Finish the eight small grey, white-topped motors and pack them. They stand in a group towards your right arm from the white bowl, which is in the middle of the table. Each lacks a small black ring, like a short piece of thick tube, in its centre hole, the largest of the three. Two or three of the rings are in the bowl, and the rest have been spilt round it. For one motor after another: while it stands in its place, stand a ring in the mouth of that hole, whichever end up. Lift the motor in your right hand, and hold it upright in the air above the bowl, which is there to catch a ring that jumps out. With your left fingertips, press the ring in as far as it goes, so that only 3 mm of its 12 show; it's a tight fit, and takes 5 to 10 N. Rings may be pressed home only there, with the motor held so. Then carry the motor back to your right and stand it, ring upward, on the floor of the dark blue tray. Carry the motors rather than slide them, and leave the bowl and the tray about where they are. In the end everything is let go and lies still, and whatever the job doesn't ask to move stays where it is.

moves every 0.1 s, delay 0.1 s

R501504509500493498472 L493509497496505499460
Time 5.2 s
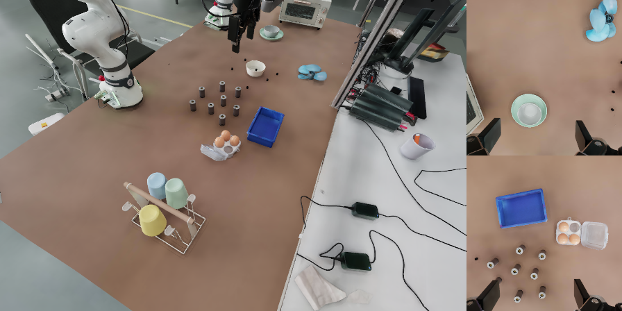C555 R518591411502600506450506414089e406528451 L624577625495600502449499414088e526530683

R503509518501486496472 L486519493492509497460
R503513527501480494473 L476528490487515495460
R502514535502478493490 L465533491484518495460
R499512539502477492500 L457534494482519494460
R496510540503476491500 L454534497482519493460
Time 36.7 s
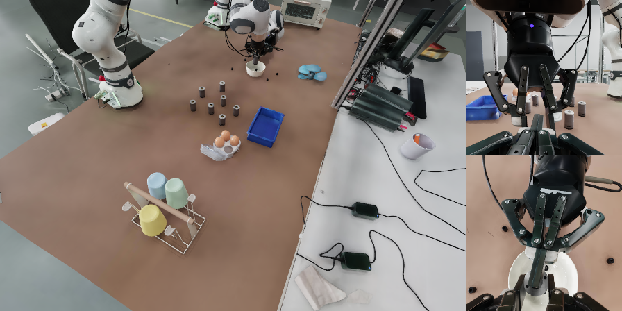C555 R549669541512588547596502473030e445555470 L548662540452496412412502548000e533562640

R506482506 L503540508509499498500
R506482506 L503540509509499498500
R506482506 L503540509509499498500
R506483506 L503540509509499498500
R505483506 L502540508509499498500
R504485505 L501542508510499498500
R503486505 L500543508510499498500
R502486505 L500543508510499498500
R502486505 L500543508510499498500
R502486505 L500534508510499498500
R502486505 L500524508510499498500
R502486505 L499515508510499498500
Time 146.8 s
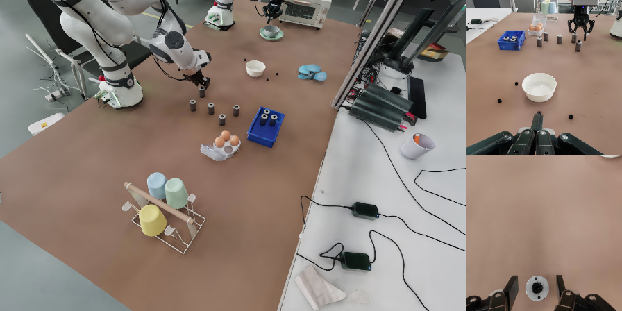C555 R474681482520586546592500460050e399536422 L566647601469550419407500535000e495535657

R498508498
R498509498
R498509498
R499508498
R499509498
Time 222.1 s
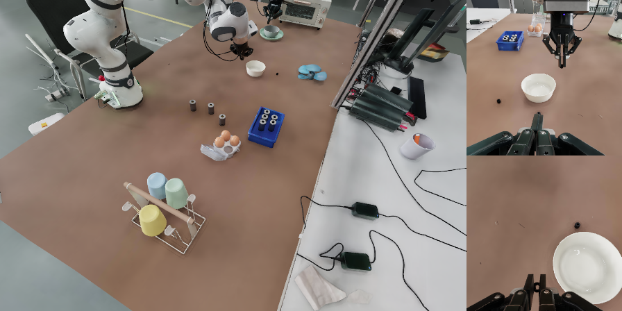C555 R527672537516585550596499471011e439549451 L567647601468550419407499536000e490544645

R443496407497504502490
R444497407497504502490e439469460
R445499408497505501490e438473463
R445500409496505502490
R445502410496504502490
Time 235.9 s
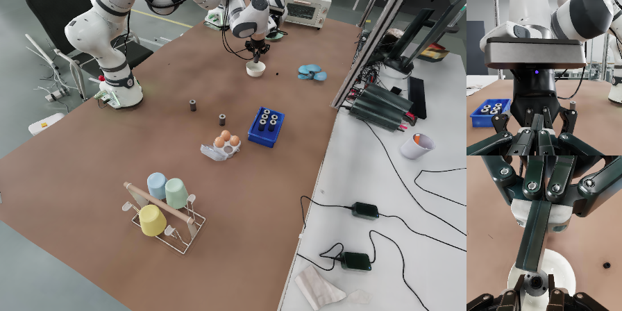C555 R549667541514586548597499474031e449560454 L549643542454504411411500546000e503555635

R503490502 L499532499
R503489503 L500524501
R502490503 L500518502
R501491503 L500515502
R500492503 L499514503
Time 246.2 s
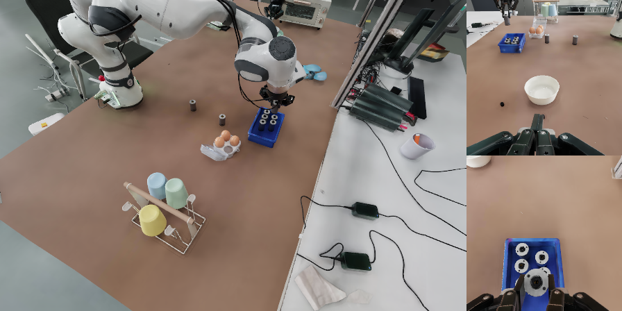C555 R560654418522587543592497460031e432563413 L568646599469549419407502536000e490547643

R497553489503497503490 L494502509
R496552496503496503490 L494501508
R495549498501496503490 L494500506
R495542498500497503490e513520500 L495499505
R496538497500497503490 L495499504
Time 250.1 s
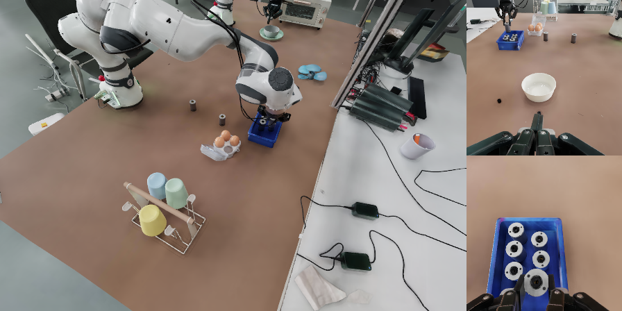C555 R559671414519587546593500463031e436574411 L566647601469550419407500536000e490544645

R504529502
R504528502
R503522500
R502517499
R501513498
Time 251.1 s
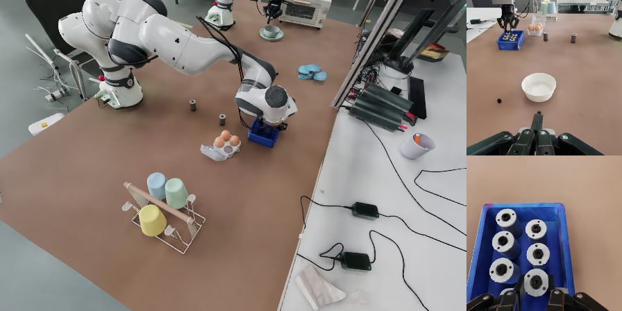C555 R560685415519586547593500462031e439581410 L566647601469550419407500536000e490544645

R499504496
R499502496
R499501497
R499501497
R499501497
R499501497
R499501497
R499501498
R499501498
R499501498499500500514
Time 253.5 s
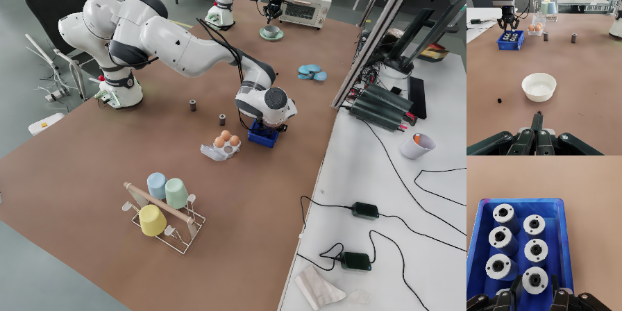C555 R560686414519586547593500462039e439582410 L567647601469551419407500536000e490544645

R493450503
R494446516
R495449529499500503500
R498463550499500504500
R500477566500500504500
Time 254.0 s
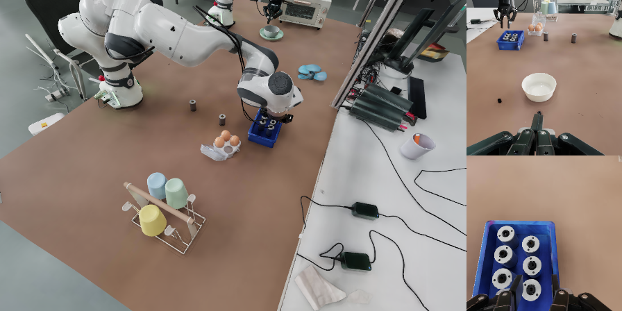C555 R564672417522586547593497462039e438576411 L567647601469551419407500536000e490544645

R504489580500503504500
R507495587500506503500
R508498590501508502500
R506497589501509502500
R505495587501510501500
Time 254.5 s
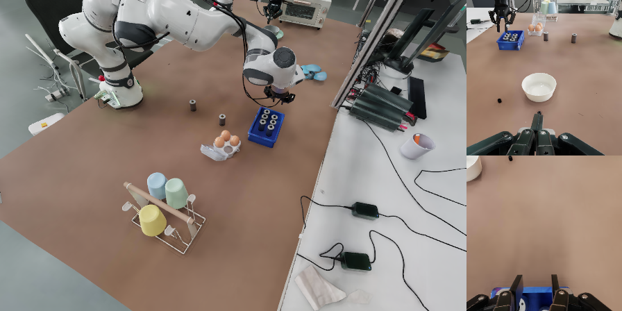C555 R570669448523585547591498459039e443572420 L567647601469551419407500536000e490544645

R505494585501510501500
R506494584501510502500
R506495582500510502500
R508496580500510502500
R510496579499511501500
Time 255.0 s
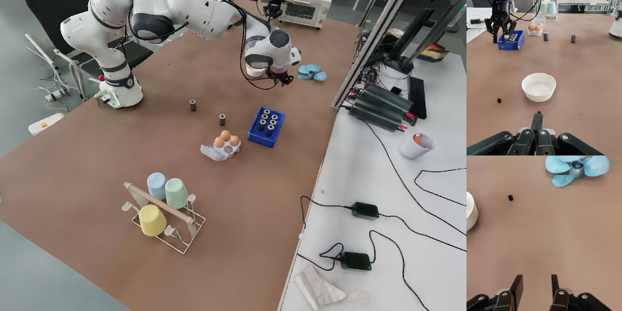C555 R576670484528583548587499450039e449571433 L567647601469551419407500536000e490544645

R512496578499511501500
R515495577499511501500
R517494574499510501500
R519495571499510500500
R520499565500509500500
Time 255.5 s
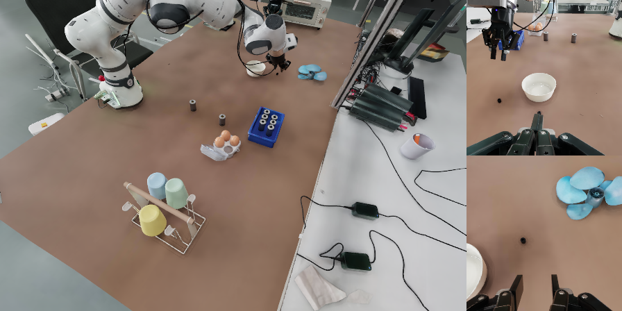C555 R580670517533583545581500441039e455573451 L567647601469551419407500536000e490544645

R521504561501509500500
R520517549501508499500
R520527539501508499500
R517536523501508499500
R515540511501507499500
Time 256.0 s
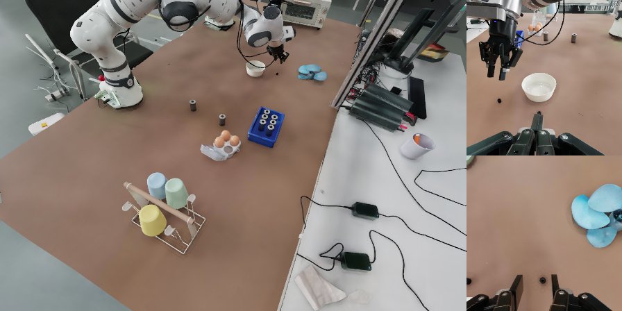C555 R583673540536582543576501435039e458580468 L567647601469551419407500536000e490544645

R512536502500506499500
R511531498500504499500
R509521497500503499500
R508513498
R507505500
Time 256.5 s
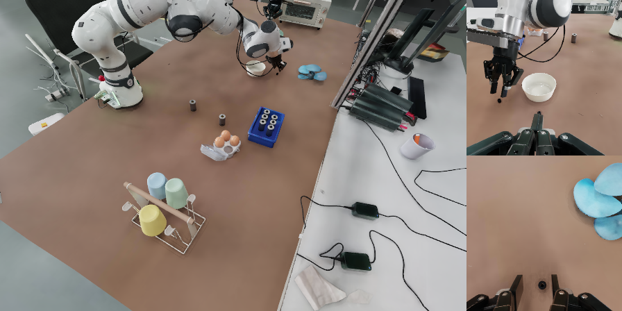C555 R585688541539582543573501432039e461590471 L567647601469551419407500536000e490544645

R506500501
R505498501
R505497501
R504498500
R504499500
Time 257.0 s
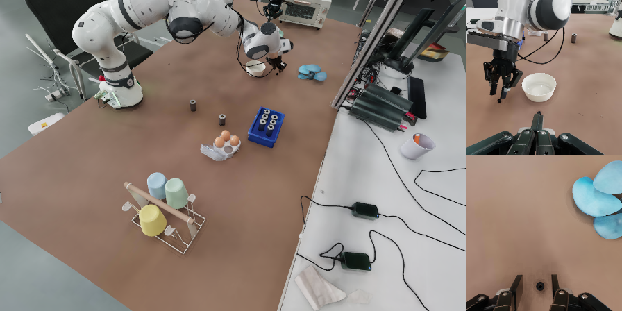C555 R586688542539581543573501432039e461592472 L567647601469551419407500536000e490544645

R504499500
R504499500
R504499500
R504499500
R504499500
R503500500
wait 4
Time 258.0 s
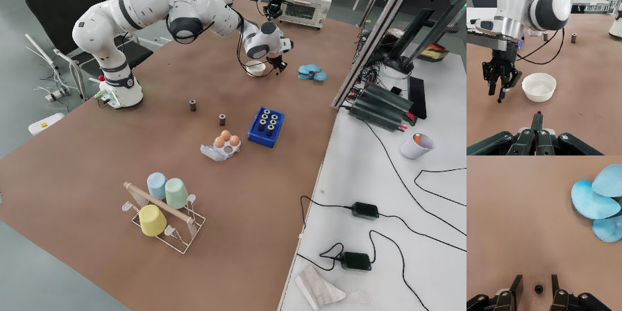C555 R586688542540581542573500432039e461592472 L567647601469551419407500536000e490544645

hold
hold
hold
hold
R499504500499500501490
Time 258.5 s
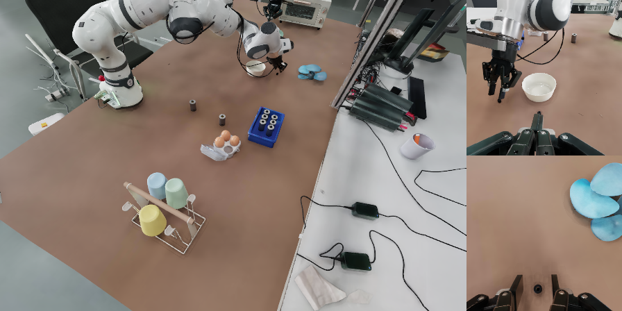C555 R587688542540581542572500431039e461592472 L567647601469551419407500536000e490544645

R499508500499500501490
R499509500500500501491
R500510500
R501510500
R501510500
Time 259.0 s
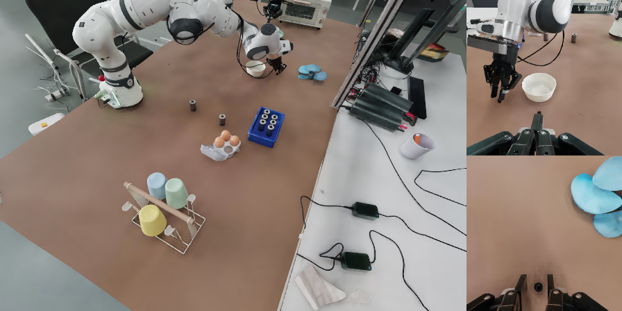C555 R586690541539582541572500431029e461594473 L567647601469551419407500536000e490544645

R501510501
R501506501
R501503501
hold
hold
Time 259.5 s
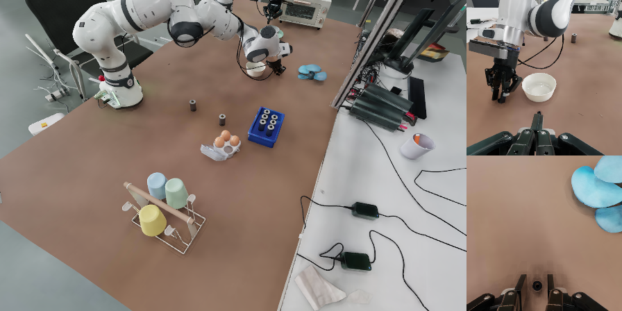C555 R586693541539582541572501430029e461596473 L567647601469551419407500536000e490544645

hold
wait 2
R500500501500499499471
R500500501500499499471
R500500501500499499473
R500500500500500499489
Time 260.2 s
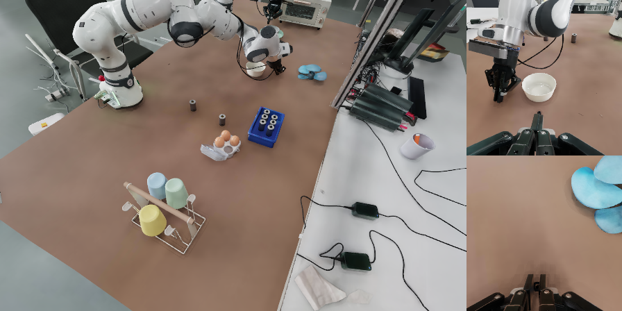C555 R586693541539582541572501430011e461596473 L567647601469551419407500536000e490544645

R500500500500500499489
R500500500500500499489
hold
hold
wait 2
R497489497
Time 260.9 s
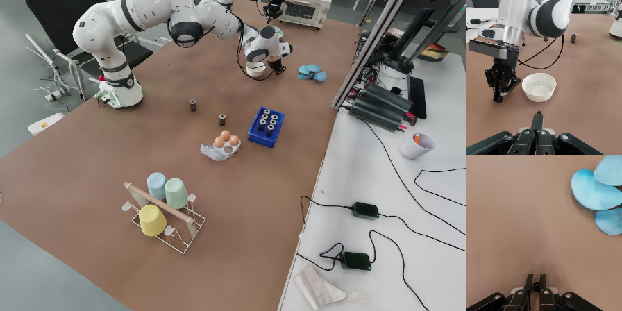C555 R587693542540582541572500431011e461596473 L567647601469551419407500536000e490544645

R495477496
R494461496500498501490
R491447495499497502490
R485443489499496503490
R477445484500496504490
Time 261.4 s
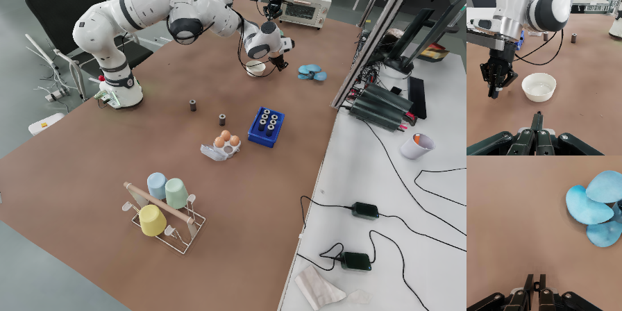C555 R589684542543580542572498431011e461592472 L567647601469551419407500536000e490544645

R466458471500495505490
R456470461500494505490
R444483447500494505490
R435490438500494504490
R428493432500493504490
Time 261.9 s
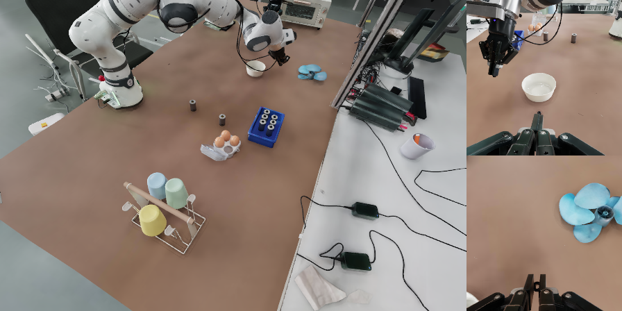C555 R583672530540581543576498434011e457577461 L567647601469550419407500536000e490544645

R423493431500493504490
R421492431500493504490
R422491433500494503490
R423490434501494503490
R424491435501494503490
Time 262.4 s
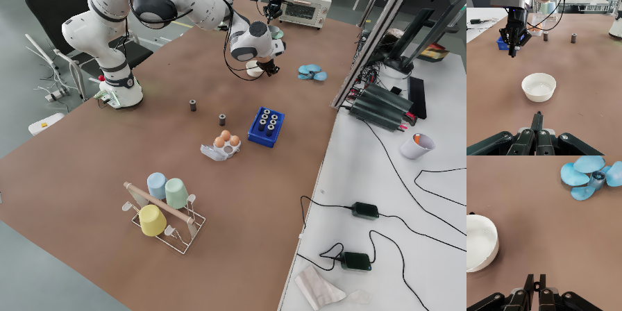C555 R564673503535581546581498441011e446563437 L567647601469550419407500536000e490544645

R426491435501495502490
R427491435500495502490
R428492436500495503490
R428492437499494503490
R429492437499494503490
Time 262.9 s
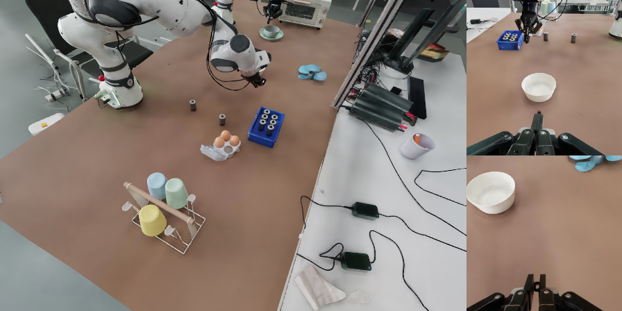C555 R543672476533581549585498447011e428557417 L567647601469550419407500536000e490544645

R430492438499494503490e434479473
R432492441499494503490e436481479
R435493443499494503490
R441494448498494503490
R445495452498494502490
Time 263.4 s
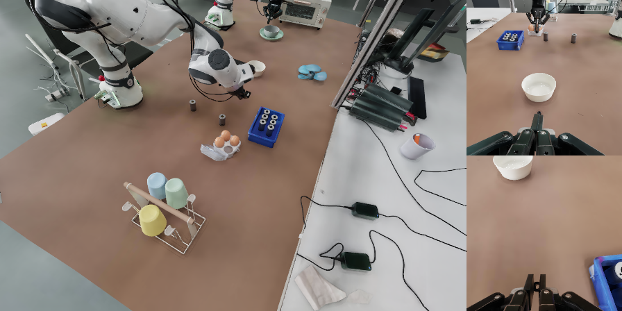C555 R522671450529580552588499452011e407554404 L567647601469550419407500536000e490544645

R451497459498494502490
R455498464498495502490
R461502472498495502490
R466506477498495502490
R475511488498496502490
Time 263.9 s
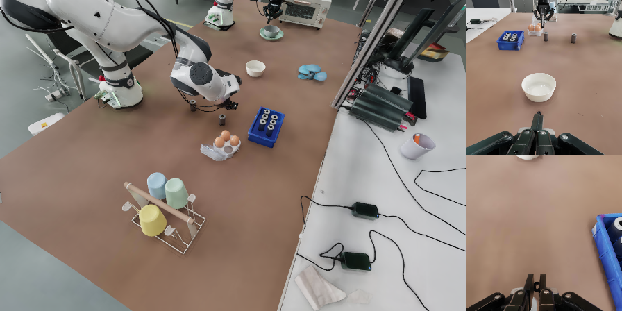C555 R508673432526581553590499456011e393553400 L567647601469550419407500536000e490544645

R482516496499497502490
R488516502499497502490
R492514505
R497508506
R499504506
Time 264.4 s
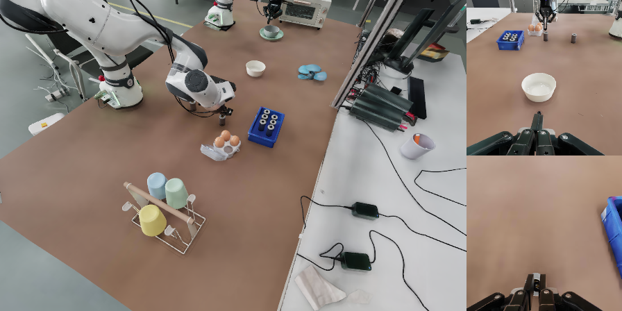C555 R503678429524582552591500459011e392554399 L567647601469550419407500536000e490544645

R500501505
R499501504
R499500504
R499500504
R499500504
R499500504
R499500504
R499500503
R499500503
hold
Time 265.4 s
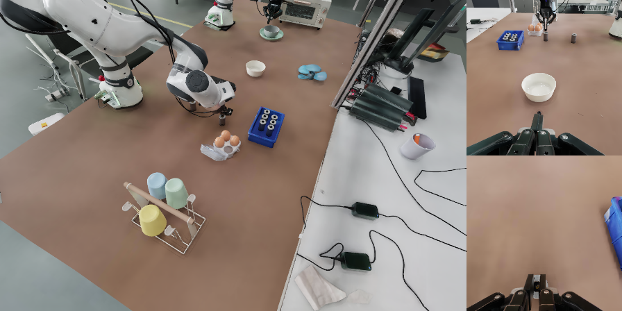C555 R503678430523582552591500460011e393554399 L567647601469550419407500536000e490544645

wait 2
R500501501
R500502501
R500503501
R500504500
R500505500
R500505500
R500505500
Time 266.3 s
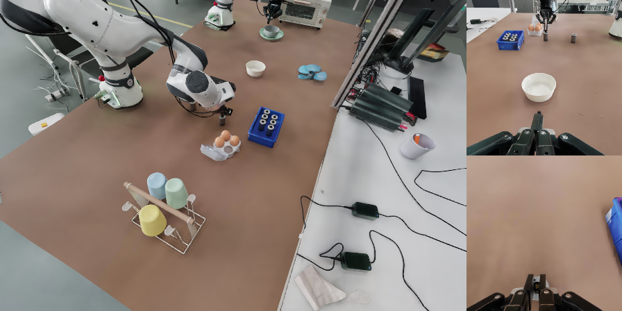C555 R503679430523582553592500460011e393554399 L567647601469550419407500536000e490544645

R500505500
R500505499
R500504499
R500502499
R500502498
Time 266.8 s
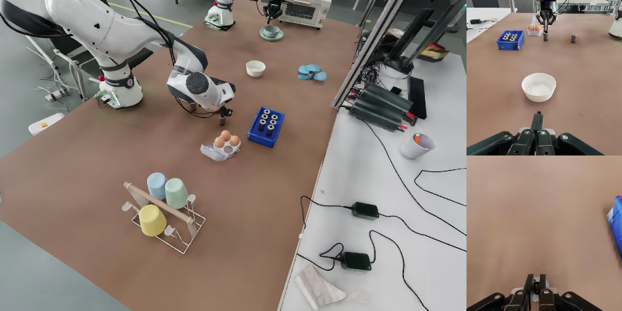C555 R503680431523582553592500460011e393555398 L567647601469550419407500536000e490544645

R500501498
R500501498
R500501498
R500501498
R500501498
R500501498
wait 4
R501500500500500500539
R501500500500500500539
R500500499500500500539
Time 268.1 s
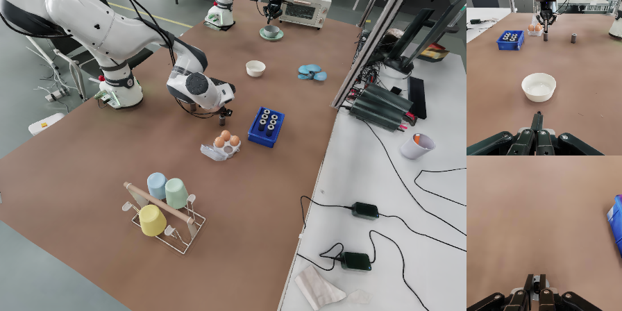C555 R503681431523582553592500460017e393555398 L567647601469550419407500536000e490544645

R500500499500500500527
R500500499500500500514
hold
hold
hold
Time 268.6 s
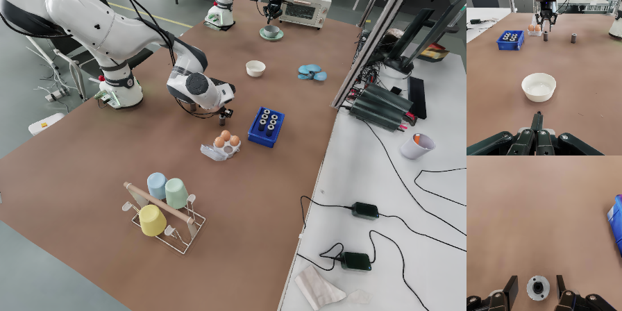C555 R503681430523582553592500460051e394555398 L567647601469550419407500536000e490544645

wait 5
R500503499499500501500
R499507499497500502500
R499510498496500502500
R500511498495501502500
R499508498495501503500
R498507497495501503500
R498507496495502504500
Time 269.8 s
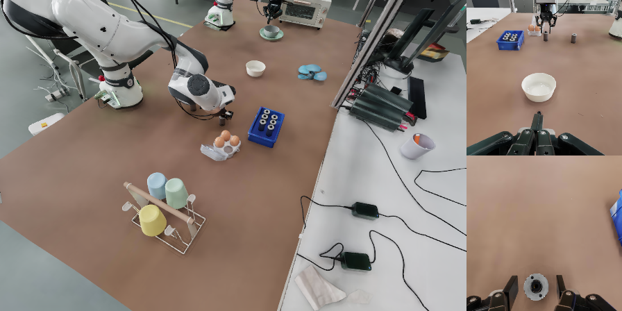C555 R503684430522583550592499461051e396556398 L567647601469550419407500536000e490544645

R497506495495502504500
R497504495495502504500
R497501495496502503500
R496498495496502503500
R496498495496502503500
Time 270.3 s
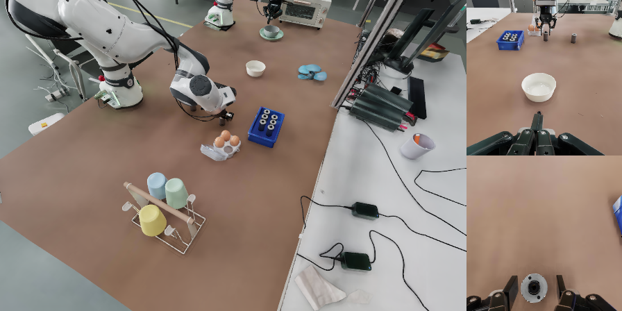C555 R504687430522584549592499461051e399556399 L567647601469550419407500536000e490544645

R495498495496502503500
R495498495496502503500
R495498495497502503500
R495498496497502503500
R495497496497502503500
R495497496497502503500
R495497496497502503500
R495497496497502503500
R495497496497502503500
R495497496497501503500
R495498497497500502500
R495499499497500502500
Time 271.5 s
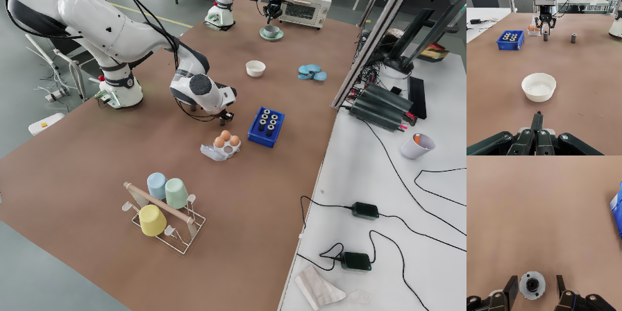C555 R504686429522585547591499459051e399555399 L567647601469550419407500536000e490544645

R495500500
R494500501
R494501501
R494501501
R494501501
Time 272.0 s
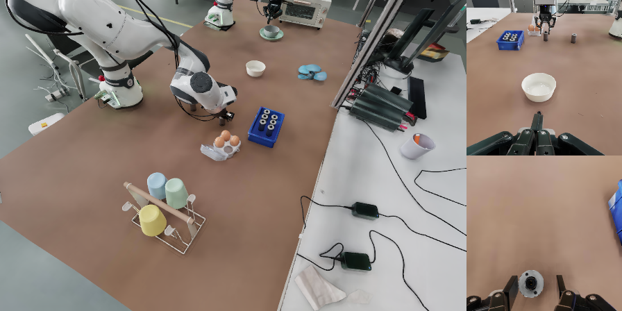C555 R504686429521586546591499459051e399554400 L567647601469550419407500536000e490544645

R494501501
R494501501
R494501501
R495501501
R497501501
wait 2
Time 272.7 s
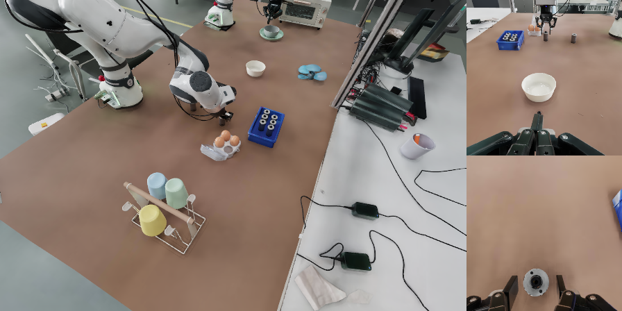C555 R502686429520587546591500459051e399553401 L567647601469550419407500536000e490544645

hold
hold
hold
R501500500501500500460
R501500500501500500460
R501500500501500500460
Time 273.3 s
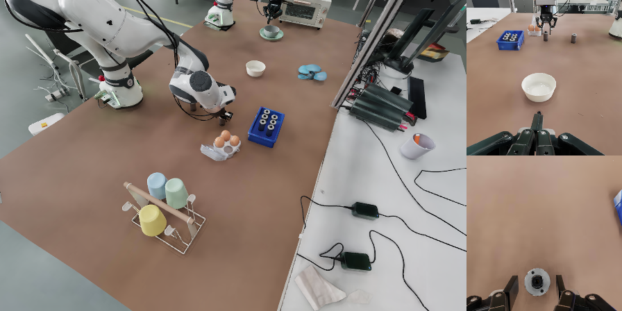C555 R502686429520587545591500460041e399553401 L567647601469550419407500536000e490544645

R502500500501500500468
R502500500501500500470
R502500500501500500470
R502500500501500500470
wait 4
R499489500
R497478500
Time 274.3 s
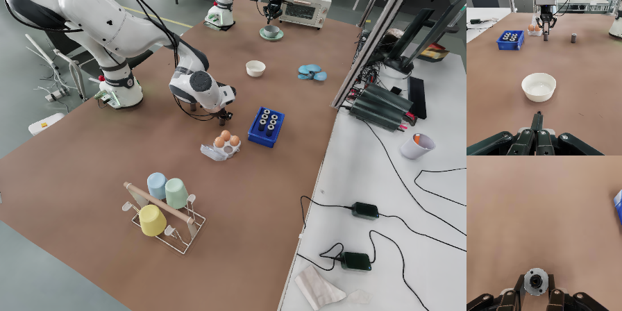C555 R502686429520587545591500460031e399553401 L567647601469551419407500536000e490544645

R498459500
R497443500
R498437504500500499490
R499439508
R505454524
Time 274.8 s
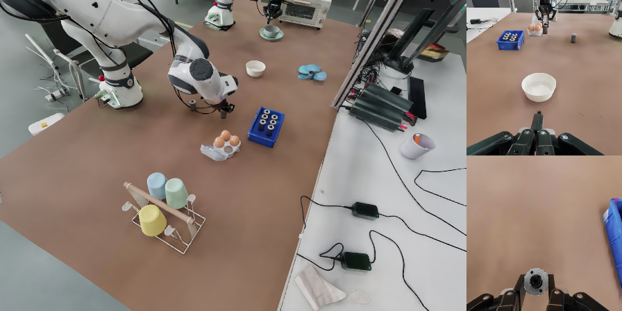C555 R504672430520586547592500461031e394549404 L567647601469551419407500536000e490544645

R510468537499500501490
R518483556499499501490
R524492568
R531497577499499499490
R535498579499499499490
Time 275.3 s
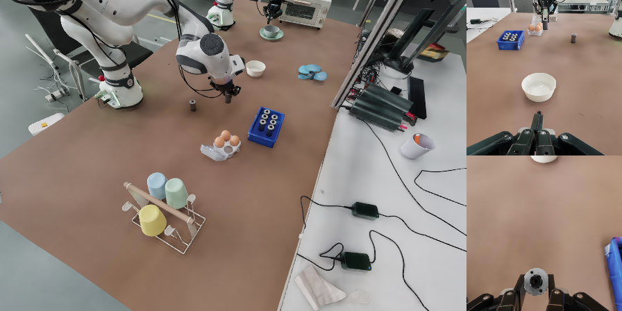C555 R510663448517586548593502464031e398544410 L567647601469551419407500536000e490544645

R536500577
R538499574498500499490
R541497572498500498490
R543495572499500498490
R543495572499500498490 L496500489497501501500
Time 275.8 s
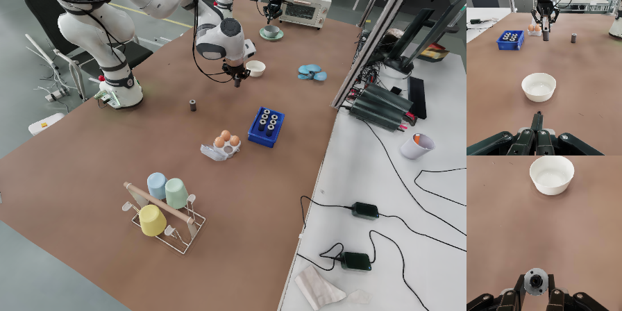C555 R521665481515587548595502467031e416545419 L567647601469551419407500536000e490544645

R543495573500500498490 L493499478495501503500
R543496572500500498490 L489498460491502504500
R542498571501499498490 L486496446489503505500
R540500567 L482493432485504507500
R538503563 L480490424483504508500
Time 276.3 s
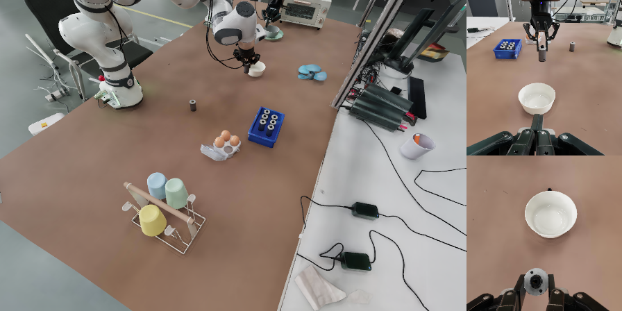C555 R534663511515588546595500470031e433548435 L563648590466544417408500538000e491546643

R535506556503499500490 L480487422482504508500
R533510551503499501490 L481484424482504508500
R530511543503499501490 L484482429483504508500e525504496
R527512538503499501490 L486482435484503507500e523506494
R523512530 L488485442486503506500
